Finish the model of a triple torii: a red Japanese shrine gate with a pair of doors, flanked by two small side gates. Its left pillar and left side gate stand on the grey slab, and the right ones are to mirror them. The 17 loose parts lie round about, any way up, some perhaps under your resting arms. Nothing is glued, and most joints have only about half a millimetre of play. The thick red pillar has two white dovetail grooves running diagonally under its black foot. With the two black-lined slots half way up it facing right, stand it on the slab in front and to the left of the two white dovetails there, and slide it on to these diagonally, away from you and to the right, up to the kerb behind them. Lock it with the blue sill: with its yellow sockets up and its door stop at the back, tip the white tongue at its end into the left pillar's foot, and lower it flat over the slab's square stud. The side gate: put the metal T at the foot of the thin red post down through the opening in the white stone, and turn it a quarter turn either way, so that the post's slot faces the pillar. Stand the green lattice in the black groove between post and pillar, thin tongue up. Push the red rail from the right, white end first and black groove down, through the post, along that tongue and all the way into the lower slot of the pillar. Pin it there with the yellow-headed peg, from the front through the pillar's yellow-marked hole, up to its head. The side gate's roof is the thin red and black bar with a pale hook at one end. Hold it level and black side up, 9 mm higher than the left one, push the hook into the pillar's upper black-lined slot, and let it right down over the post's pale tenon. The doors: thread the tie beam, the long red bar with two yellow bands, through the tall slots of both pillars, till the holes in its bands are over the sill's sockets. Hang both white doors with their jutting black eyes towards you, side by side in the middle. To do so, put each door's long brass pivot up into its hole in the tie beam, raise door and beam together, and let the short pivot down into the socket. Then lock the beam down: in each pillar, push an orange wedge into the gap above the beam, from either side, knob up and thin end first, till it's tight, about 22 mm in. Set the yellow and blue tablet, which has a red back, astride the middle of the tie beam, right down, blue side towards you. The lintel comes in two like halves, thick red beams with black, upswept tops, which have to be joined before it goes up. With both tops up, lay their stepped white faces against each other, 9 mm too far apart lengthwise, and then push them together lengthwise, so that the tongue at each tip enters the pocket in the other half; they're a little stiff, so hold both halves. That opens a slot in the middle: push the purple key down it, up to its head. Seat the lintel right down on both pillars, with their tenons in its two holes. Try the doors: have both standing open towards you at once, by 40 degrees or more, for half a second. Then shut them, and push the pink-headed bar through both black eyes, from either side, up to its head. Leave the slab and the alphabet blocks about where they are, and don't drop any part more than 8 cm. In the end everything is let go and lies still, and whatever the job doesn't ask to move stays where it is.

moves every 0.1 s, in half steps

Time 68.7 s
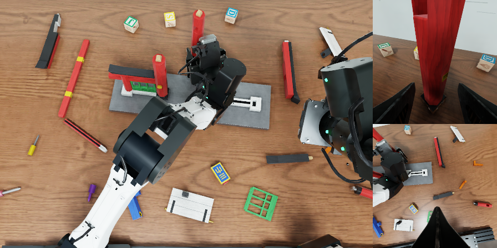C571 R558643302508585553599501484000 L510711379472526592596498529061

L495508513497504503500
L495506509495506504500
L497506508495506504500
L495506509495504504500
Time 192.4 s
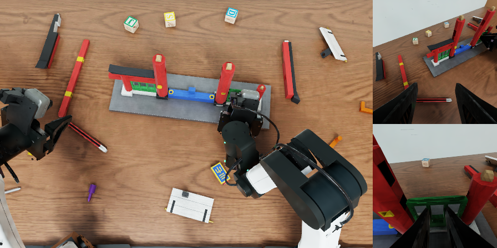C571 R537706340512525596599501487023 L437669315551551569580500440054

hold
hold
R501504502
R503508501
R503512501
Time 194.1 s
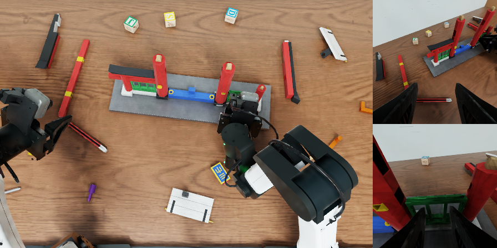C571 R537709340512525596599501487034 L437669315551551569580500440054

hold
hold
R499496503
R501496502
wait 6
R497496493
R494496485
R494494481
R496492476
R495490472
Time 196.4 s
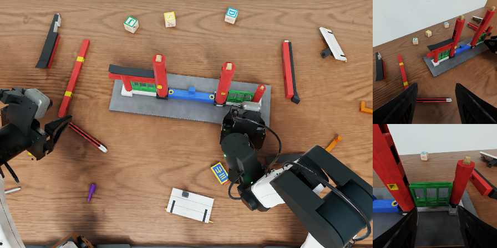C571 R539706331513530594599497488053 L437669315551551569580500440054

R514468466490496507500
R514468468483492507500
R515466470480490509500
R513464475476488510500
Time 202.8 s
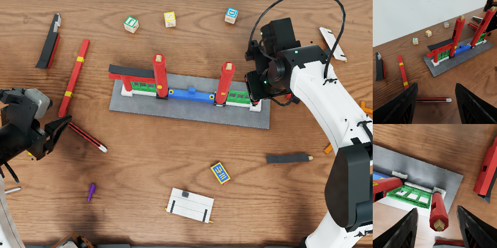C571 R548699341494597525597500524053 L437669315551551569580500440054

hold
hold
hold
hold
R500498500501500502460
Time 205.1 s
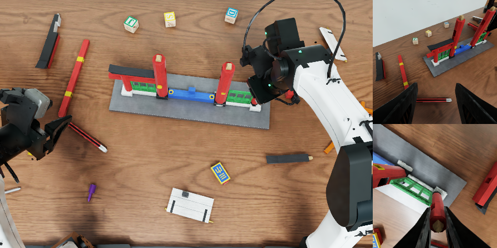C571 R547699340488596523587499549019 L437669315551551569580500440054

R500498500498464501490
R501498502498472501490
R502498504498482501490
R500498504498490501490
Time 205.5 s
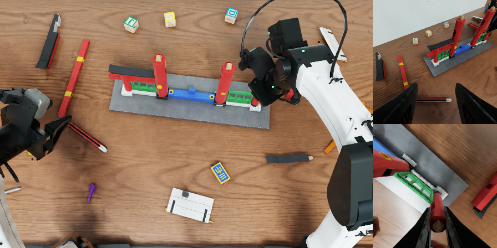C571 R547699339485597522581499559019 L437669315551551569580500440054

R501498506498494501490
R501498506
R501498506
R502498510
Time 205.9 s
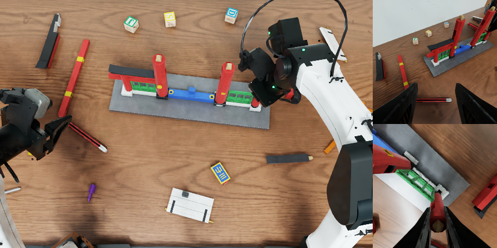C571 R547699339485597520580500560019 L437669315551551569580500440054

R501498508
R501500506
R500500504
hold
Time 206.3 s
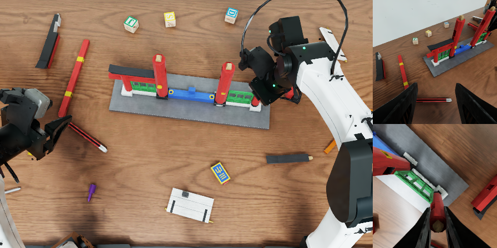C571 R548699340484597519579501561019 L437669315551551569580500440054

hold
hold
hold
R500500500500500500516
R500500500500500500516
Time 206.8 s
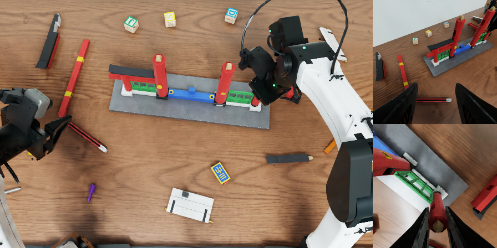C571 R548699340484597520579501561028 L437669315551551569580500440054

R500500500500500500511
hold
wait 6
R504480494 L500506500493494499490
R506462489 L501512502488490498490
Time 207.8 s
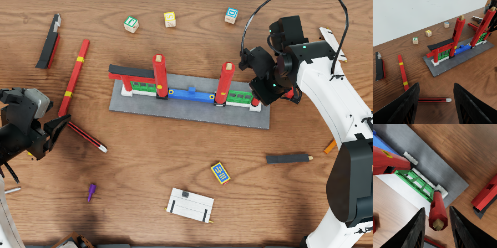C571 R548699339485597518580501561034 L437670315551551569581499441047

R511446491 L499522503479482496495
R515436494507500506500 L499530503472476497500
R525438493513500514500 L496538500465468495500
R533438490518500523500 L493542499461462495500
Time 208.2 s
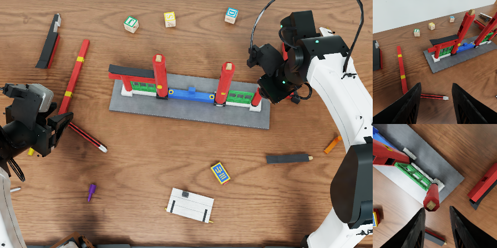C571 R552694338482597518581504559034 L437673316546558567586491449045

R544436477524498531500 L491544499458458494500
R549444462527496538500 L489544500458456494500
R529460461520492531500 L487534499468464496500
R523460457524490531500 L484536498468464496500
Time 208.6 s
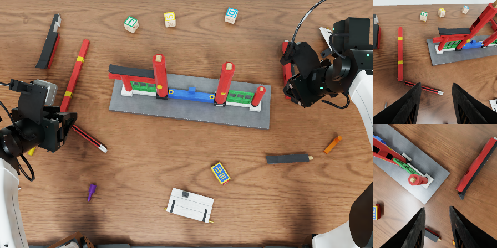C571 R563686335469590530582509557034 L437678317537569563592481467045

R524456455532490534500 L485540500466462497500
R515462459524490527500 L489534500472470497500
R515454459533490525500 L486536502468468496500
R515454454538490527500 L486538502464464498500
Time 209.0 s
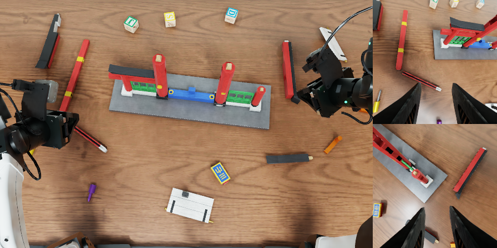C571 R570681331458580543580511558034 L437684317531577556595474483045

R524452440545492529500 L486540504460460498500
R522444440550492526500 L481530510462458499500
R513444438553488523500 L477526512463456501500
R506448437556488519500 L479528511463456501500
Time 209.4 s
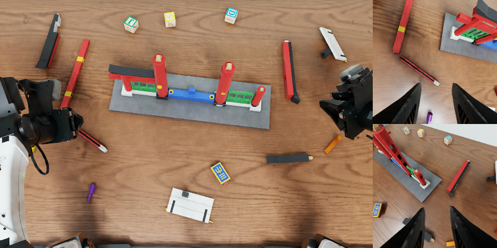C571 R578674322451562561581506558034 L437691316526587542595469505045

R492462456540488513500 L481530510463456501500
R479476472525488509500 L479528511464454502500
R477488486513488505500 L479528511464454502500
R481498486506492504500 L479528511462456503500
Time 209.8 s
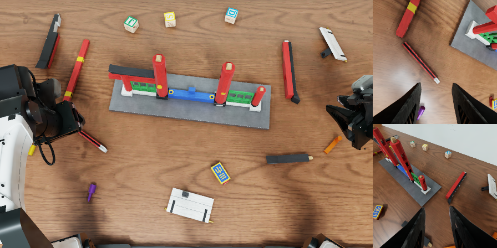C571 R579670320447552567579500562034 L436696317522594527591470530045

R484500487504494505500 L481528510462456503500
R486502487 L481530512465458504500
R489502489 L481528512465458504500
R493498494 L483530512465458504500
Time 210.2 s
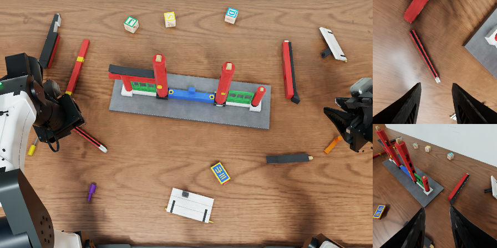C571 R577670318445550567577501563034 L435702317521597510582477552045

R497498497 L483530512465458504500
L485528511467460503500
L485520511476470506500
L487516510481474506500
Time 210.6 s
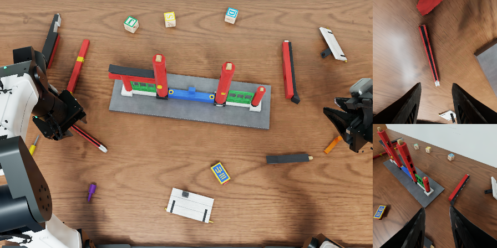C571 R577670318445550567577501563034 L435707318522598497572486568045

L488514507481478506500
L489516509480478504500
L488516507483482505500
L488516507485482504500
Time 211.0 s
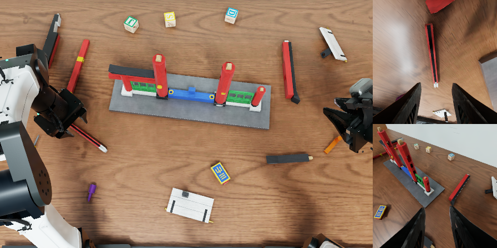C571 R577670318445550567577501563034 L434709318524597490565492576045

L488514507483480505500
L490514507485482504500
L490510507489488505500
L491504504493494505500
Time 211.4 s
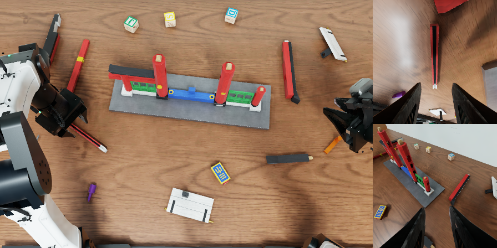C571 R577670318445550567577501563034 L434711318525596485559497580045

L489502505496496506500
L491502504498498505500
L491502504498498505500
L493502503498498505500
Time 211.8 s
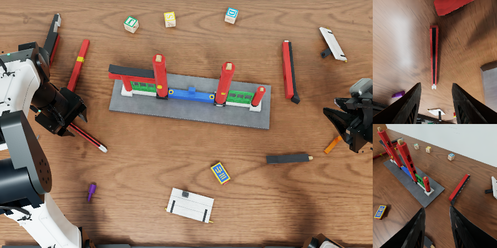C571 R577670318445550567577501563034 L434711319525596485558497581045

L494502501
L496502500
L496502500
hold
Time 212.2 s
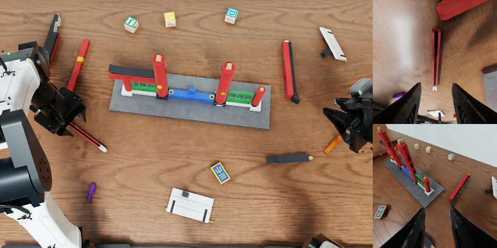C571 R577670318445550567577501563034 L433711319523596485558499582045

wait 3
L506514498
L509528496501502502500
L511538491
L517542478494502501500
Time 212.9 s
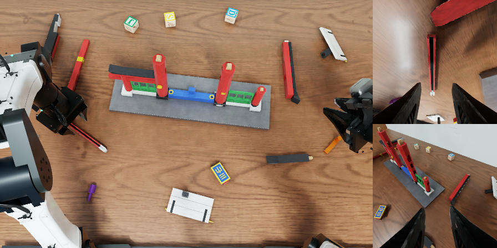C571 R577670318445550567577501563034 L433714321522597487558498581045

L515540474493502499500
L510532478493500499500
L509528481
L509528481
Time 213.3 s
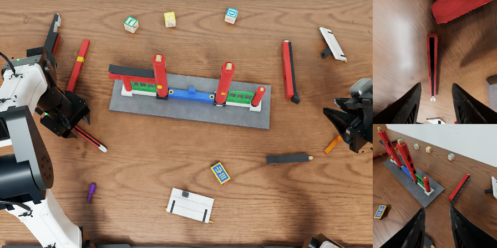C571 R577670318445550567577501563034 L434717320522597486558499581045

L511530480
L513528479
L513528479
L511522480
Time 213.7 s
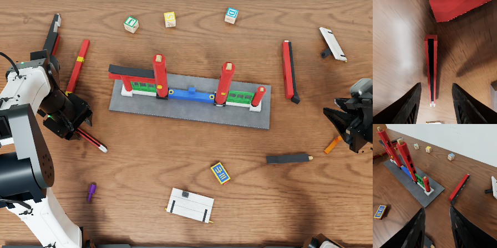C571 R577670318445550567577501563034 L435720319522597486558499581045

L509516481
L507512482
L508512483
L508512483
L508512483
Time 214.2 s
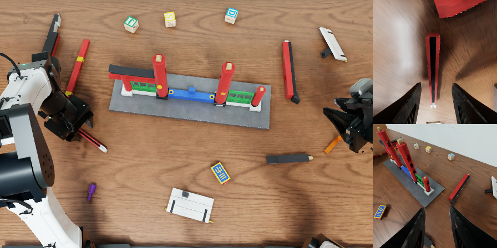C571 R577670318445550567577501563034 L435721318522596485558500581045

L505510487
L503506492
L501502497
hold
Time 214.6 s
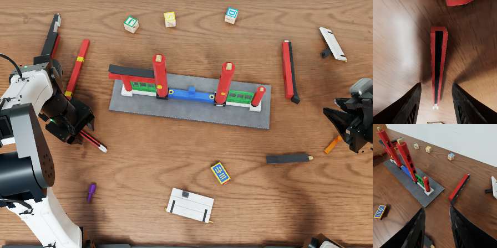C571 R577670318445550567577501563034 L436722317522596484558501581045

hold
hold
L500500500502500499465
L500500500502500499465
L502500499502500499484
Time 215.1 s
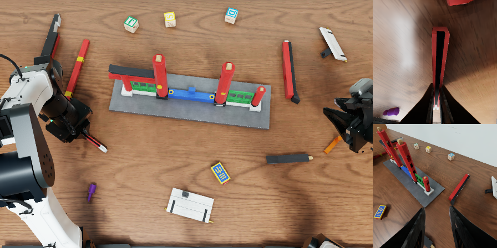C571 R577670318445550567577501563034 L436722317522596484558500581010

hold
hold
hold
L500498500500500500491
L500498500500500500491
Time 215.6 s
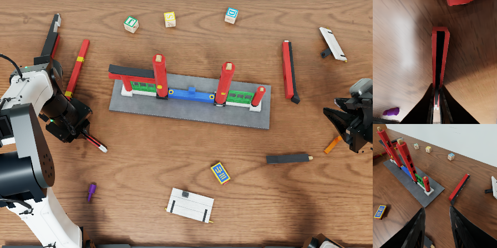C571 R577670318445550567577501563034 L436722317522596484558500581009

L500498500500500500492
L500498500500500500492
L500498500500500500492
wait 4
L502474499502502499492
L504450498
L518434501515514504492
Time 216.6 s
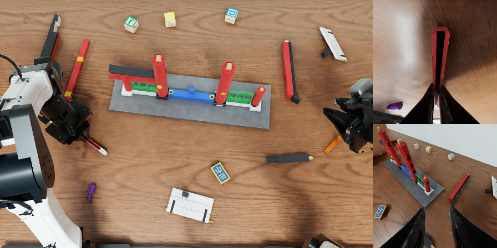C571 R577670318445550567577501563034 L437720314523596481559502581009

L530426515533526510492
L544438512540534513492
L546458502539538514492
L543476493533538516492
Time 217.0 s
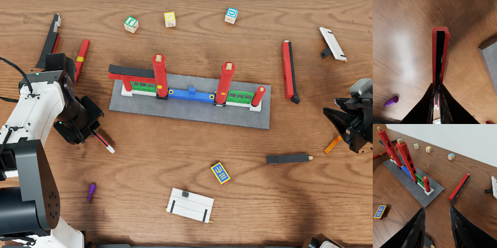C571 R577670318445550567577501563034 L445712316516599498571490569009

L542480491533538516492
L543478493533538516492
L543474495536538517492
L542474497536538517492
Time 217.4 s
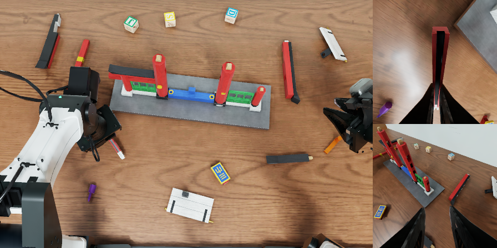C571 R577670318445550567577501563034 L454710314511598514585483551009

L541476495536536517492
L540478496534536518492
L541478495534536518492
R492502497493502503511 L540476498535536520492
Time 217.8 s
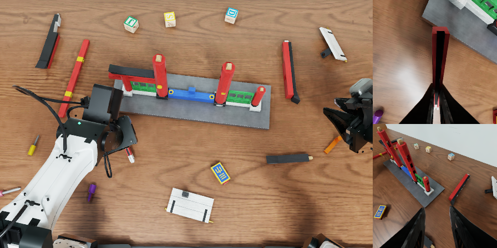C571 R577670318445550566577501563037 L463707312509595530594481529009

R485502491483504507511 L540476498536536519492
R479502487475508513506 L540476498536534519492
R477498486471510514500 L540478496536534519492
R473490488468512516500 L540476498537534521492
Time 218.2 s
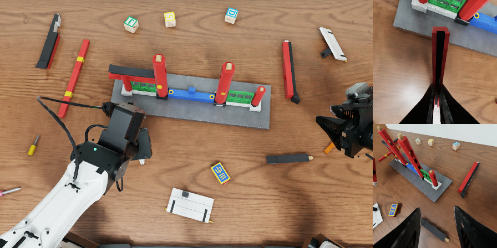C571 R574673314443556560579519558045 L473705311512588546598484506009

R471486488466512517500 L539476499537534521492
R471484488466514517500 L539476499537534521492
R470486487464516518500 L538476497537532521492
R470486487462516518500 L540476496539532520492
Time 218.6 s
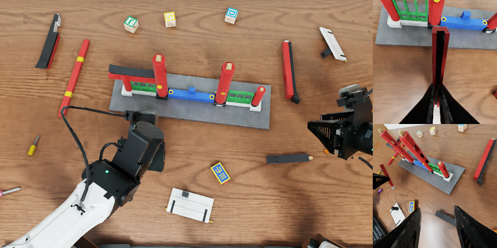C571 R569674310440562550580540546045 L482703309517578560598491484009

R470486487460516519500 L539474499539532520492
R470486487462516518500 L539474499540532522492
R470490487460516519500 L540476498538532523492
R470494487458516520500 L540476498538532523492
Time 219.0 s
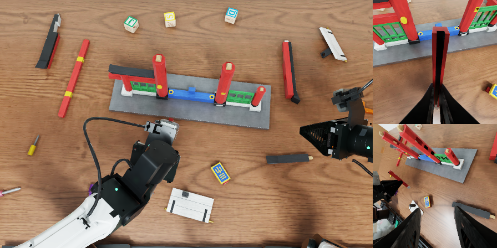C571 R563673305436566541577557528045 L491700308525566571593502464009

R471494488458516520500 L540476498540532522492
R471496488457516521500 L540480496539532525492
R469496489457516523500 L541486493537532525492
R469496489459516522500 L541490493538532527492
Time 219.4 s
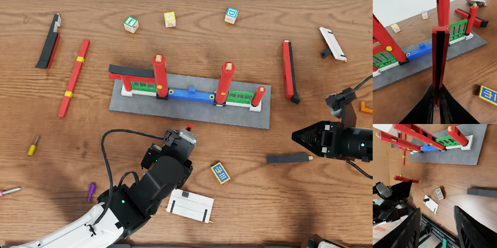C571 R559674301432567530571570506045 L500695306537551578585515450009

R469494489457516523500 L543492493536534528492
R467492488458516524500 L544494492536534528492
R465492489458516524500 L548494490538536527492
R463490490459516526500 L549496488538536527492
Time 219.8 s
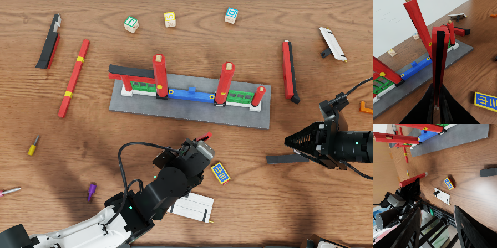C571 R554674297427565520563576483045 L508692305547538580574532441009

R462492488457516527500 L551498487536536528492
R461494486457516527500 L553498486536538528492
R461496484455516528500 L556496485536540528492
R457500481455516528500 L558498482535540526492
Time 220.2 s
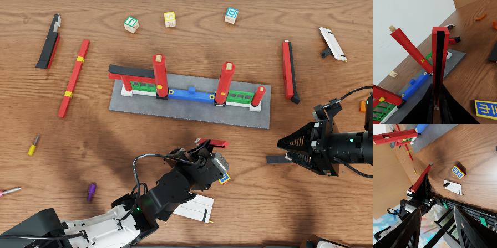C571 R549673294421560514552577462045 L516690304557527577560550438009

R459504481457514527500 L556500483534538524492
R465504484463512525500 L548502484528532521492
R467506490471508519500 L538504488520526517492
R467508494480506515500 L533500490516520513492
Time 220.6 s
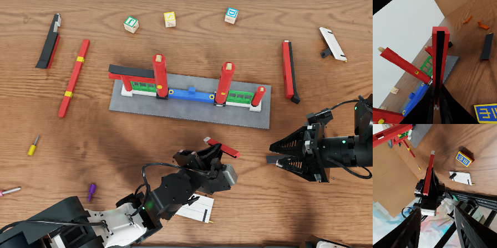C571 R545674291417554509542573446045 L521691302565524572546563437009

R468508496485504511500 L530496494514516507492
R472506497487504510500 L529494496513514505492
R474502496491502508500 L529494496512514503492
R474502496492502508500 L530494498512514503492
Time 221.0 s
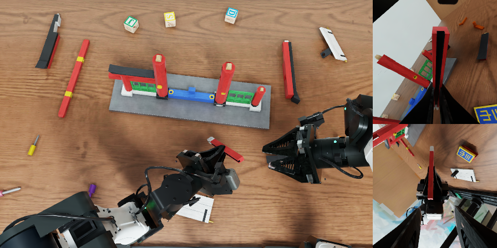C571 R542676291415553507539571441045 L523691301569522569541567438009

R474502496495502509500 L530494498511514504492
R479500496495502509500 L524492501508510503492
R485496496496500506500 L522486501506508499492
R488494497 L521484504506506498492
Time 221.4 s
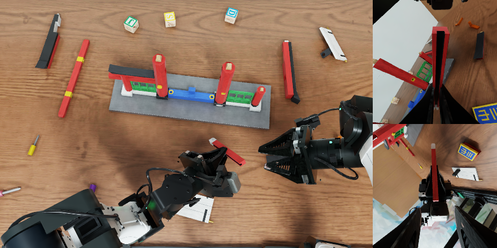C571 R540677291415552507537569438045 L524693300570522567537569438009

R490496498 L519484505506504498492
R490496498 L518484506506504498492
R490496498 L518484506506504498492
R493496499 L518486506506504498492
